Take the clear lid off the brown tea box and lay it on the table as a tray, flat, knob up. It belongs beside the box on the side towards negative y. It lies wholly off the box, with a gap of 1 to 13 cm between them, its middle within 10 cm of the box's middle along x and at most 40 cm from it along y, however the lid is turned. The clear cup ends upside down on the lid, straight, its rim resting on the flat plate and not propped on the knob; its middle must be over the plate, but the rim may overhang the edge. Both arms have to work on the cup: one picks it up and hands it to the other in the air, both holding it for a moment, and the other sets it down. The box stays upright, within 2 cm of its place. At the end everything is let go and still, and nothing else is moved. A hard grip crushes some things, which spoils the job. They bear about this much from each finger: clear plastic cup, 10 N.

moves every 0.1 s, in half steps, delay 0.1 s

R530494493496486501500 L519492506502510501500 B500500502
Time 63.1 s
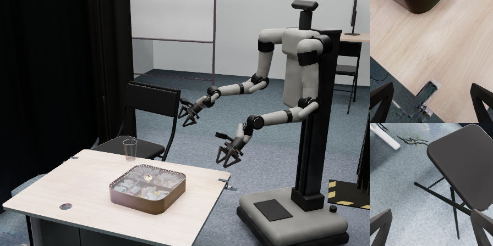C520 R493694795426567490469480593090e610641824 L540697662436568464471522593089e649641707

R559488488492474499500 L544486508506518500500
R596492490491460497500 L573482514511530498473
R620498483487452494500 L598488516514536496473
R630498485487448494500 L604482518512540496485
R622490489488450498500 L604480525512540496500
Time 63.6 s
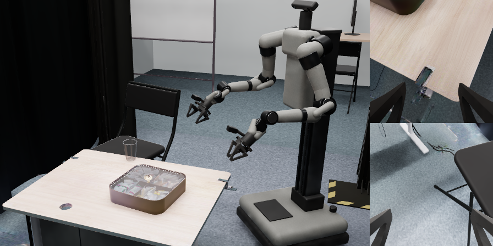C520 R514688789435563458439490578090e623640840 L555690666429569487495514599060e667639701

R622486484488450498500 L598476529513542498500
R627488480487448496500 L597476531513542498500
R623488480487450496500 L591480531511538498500
R616490482487452496500 L584484533511536498500
R594494483489462496500 L564490528511528498500
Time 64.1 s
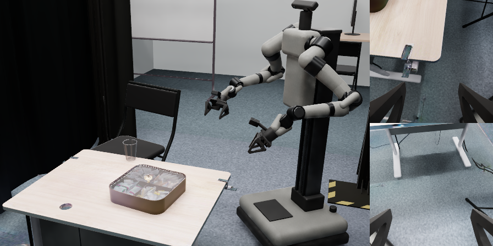C520 R542682784461556427411497546090e638632856 L576682671428568517527505596061e689631695

R573496489492472497500 L549494523510522497500
R539498492496484499500 L525496519505512497500
R516500497499494497500e496488513 L512500508
Re493492508 L503498505
L503500503
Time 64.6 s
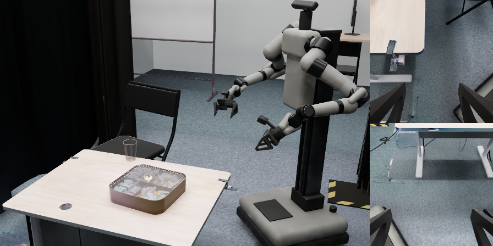C520 R552682783472554421406500534090e642628860 L582681673431568525535502593061e695628696

L503500505
L503500505
hold
hold
hold
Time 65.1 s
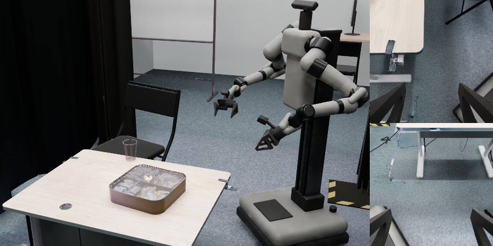C520 R552682783472554421406500534090e641628861 L582681674431568525536501593061e695627695

B505500500
B510500501
B515500501
B518500501
B519500501
B519500502
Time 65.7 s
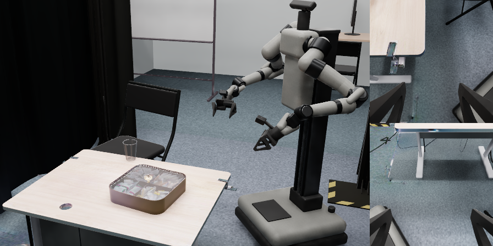C520 R548682781472554421406500534090e638628860 L579681673431568526536501593061e692627694

B519501502
B519501502
B519501502
B519501501
B519501501
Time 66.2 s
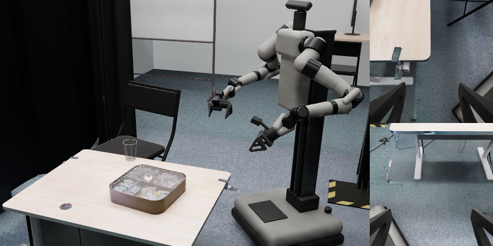C520 R543682779472554420406500533090e632628858 L573681670431568525535501593061e687627693

B519501502
B519501502
B519501502
B519501501
B519501501
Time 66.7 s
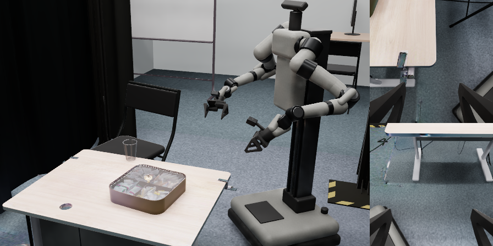C520 R537682777473554420406500533090e626628856 L568681668431568525535501594061e682627691

B520501501
B520501502
B520502502
B519502502
B519502502
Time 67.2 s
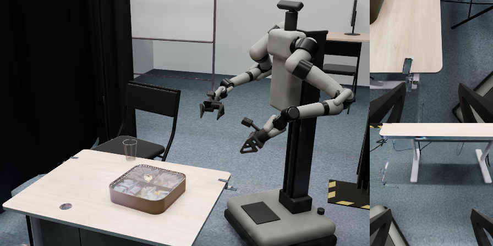C520 R531682774473554420405500532090e620628854 L563681666431568525535501594061e676627689

B519501502
B519501501
B519501501
B519501502
B519501502
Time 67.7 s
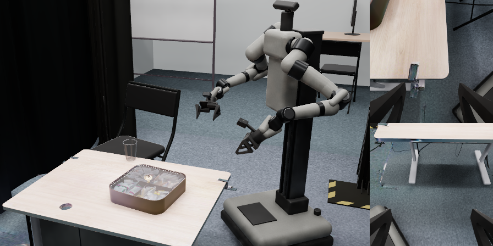C520 R525682772473554420405500532090e614628851 L557681663431568525534501594061e671627687

B519501502
B519502502
B519502501
B520502501
B520501501
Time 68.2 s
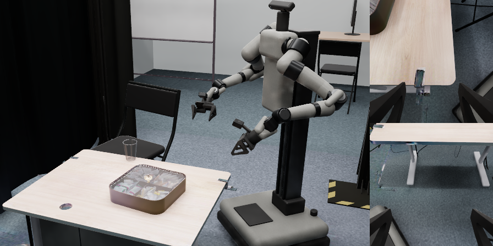C520 R520682769473554420405500532090e608628849 L552681661431568524534501594061e665627685

B520501502
B519501502
B519501502
B519501502
B519502502
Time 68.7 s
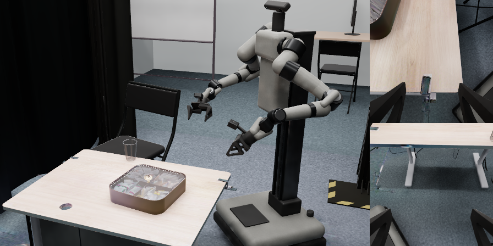C520 R514682766474554420405500531090e602628847 L547681658431568524534501594061e660627683

B519502501
B519502501
B519501501
B519501502
B519501502
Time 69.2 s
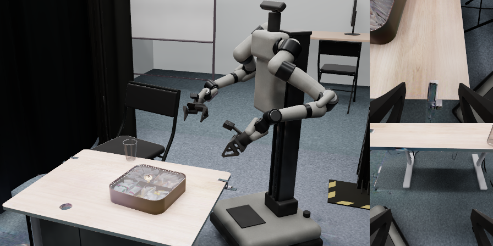C520 R509682764474554420405500531090e596628845 L542681656431568524533501594061e655627681

B519501502
B520501502
B520501501
B520502501
B519502502
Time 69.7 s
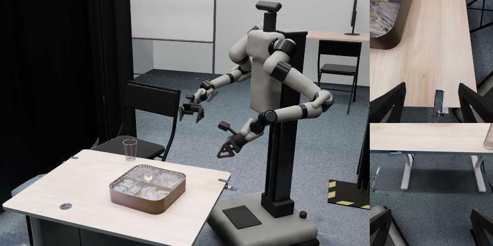C520 R503682761474554420405500531090e590628843 L536681654431568523533501594061e649627679

B519502502
B519501502
B519501501
B519501501
B519501501
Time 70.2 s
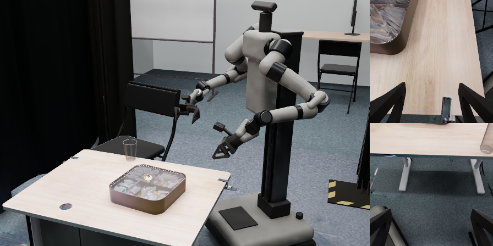C520 R497682759475554420405500530090e584628840 L531681651431568523533501595061e644627677

B519501502
B519501502
B519502502
B519502502
B519502501
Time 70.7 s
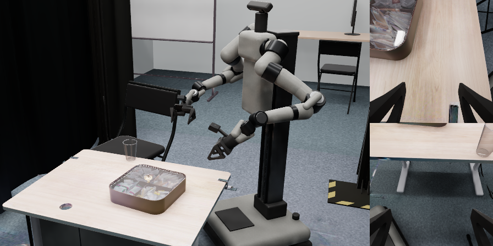C520 R492682756475554420405500530090e578628838 L526681648430568523532501595061e639627675

B520501501
B520501502
B520501502
B519501502
B519501501
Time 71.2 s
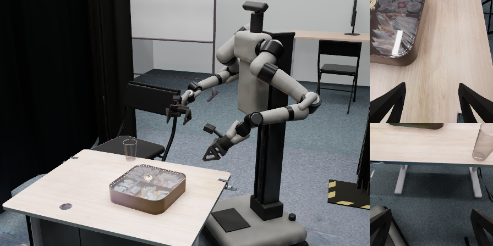C520 R486682754475554419404500529090e572628836 L521681646430568523532501595061e634627673

B519501501
B519502502
B519502502
B519502502
B519501502
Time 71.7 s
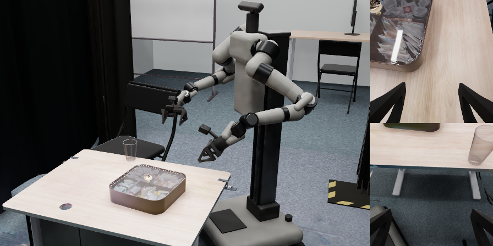C520 R480682751476554419404500529090e566628833 L516681643430568522531501595061e628627671

B519501501
B520501501
B520501502
B520501502
B519501502
